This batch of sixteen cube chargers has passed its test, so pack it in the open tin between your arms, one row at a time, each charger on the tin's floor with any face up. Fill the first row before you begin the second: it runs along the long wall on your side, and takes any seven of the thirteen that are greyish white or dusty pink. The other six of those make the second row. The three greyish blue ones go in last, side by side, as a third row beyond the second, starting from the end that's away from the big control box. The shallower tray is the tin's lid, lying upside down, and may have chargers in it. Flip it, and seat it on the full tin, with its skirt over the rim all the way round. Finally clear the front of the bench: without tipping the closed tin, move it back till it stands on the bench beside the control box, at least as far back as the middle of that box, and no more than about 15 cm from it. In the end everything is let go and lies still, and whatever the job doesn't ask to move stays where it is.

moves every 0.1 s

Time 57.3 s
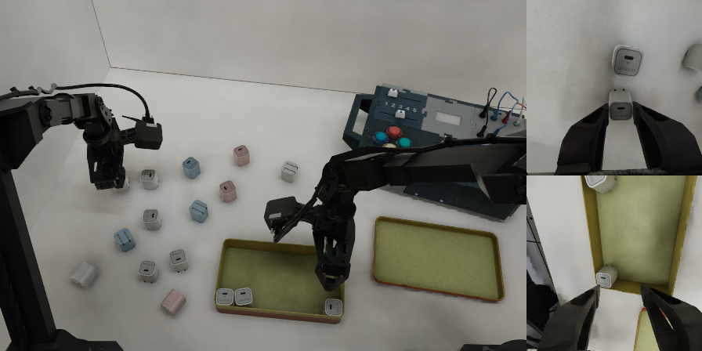C556 R533691329498594465516535592052 L430702384500600501516501401029

R490499541506505498500 L500499499500500500487
R491498536506504499500 L500499499
R491498538506505499500 L500489500
R490498541506505499500 L500479500
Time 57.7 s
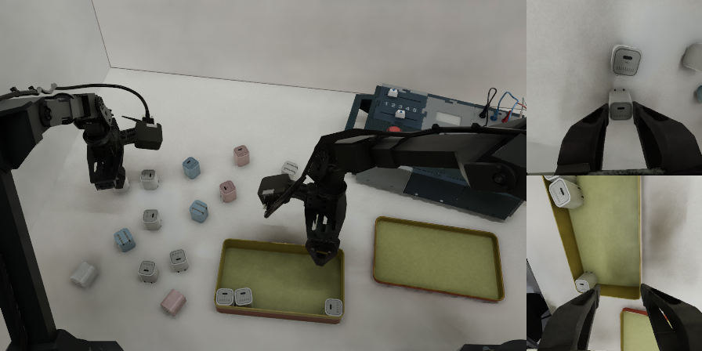C556 R530691341498596471522529593052 L430702383500600500516500401029

R491498537506504499500 L499475501
R491497538506505499500 L502469502500501500490
R491497542507505499500 L506466500499502500490
R491496538506505499500 L506468502500502500490
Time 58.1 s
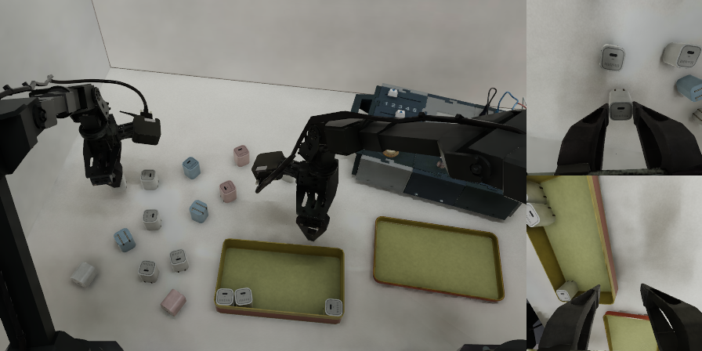C556 R528692353499597476527523593052 L431695380500600495516495401029

R491496539506505499500 L514473499500503501490
R490495542507505499500 L521478493500504501490
R491495537507504500500 L521482491500503500490
R491496538507505500500 L526486486499503500490
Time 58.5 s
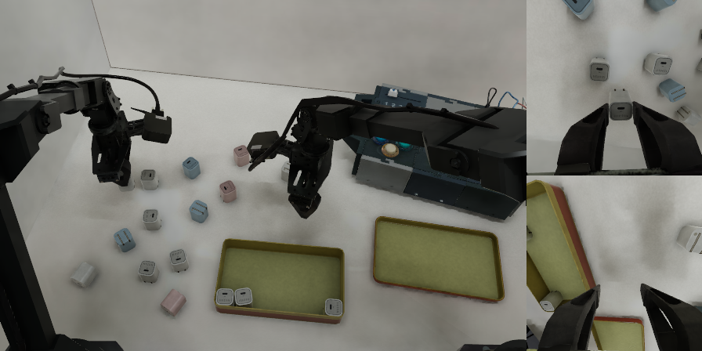C556 R525692364500598482532517593052 L437691376500600492511492401029

R490496540507505500500 L529488481498502500490
R490496539506505499500 L529490481498503500490
R490497540507505499500 L531490480498503500490
R490499541507505499500 L531491478498503500490
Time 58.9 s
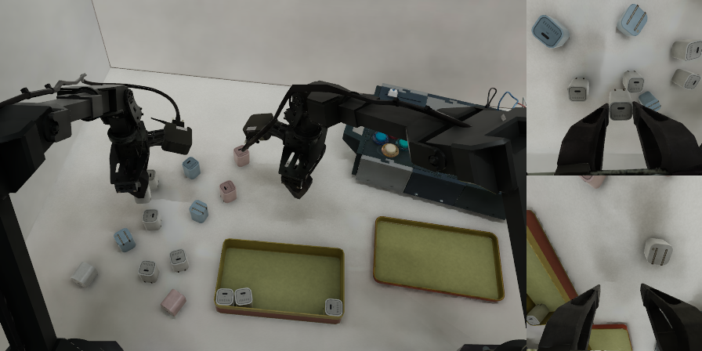C556 R523694376501599487538512592052 L447689369499599487508487401029

R491498539507505500500 L529492480498503500490
R491497535507505500500 L531493479498503499490
R492496531508505500500 L532493478497502499490
R493495528508505500500 L530493480498502500490
